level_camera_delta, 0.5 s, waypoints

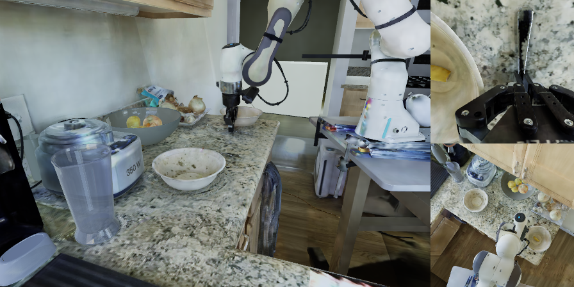R 70 365 1082, 4 99 14, -35 14 -93, 9. Camera 384, 0 37 93, 100 0 0

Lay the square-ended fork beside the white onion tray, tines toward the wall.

R500502501500500500491
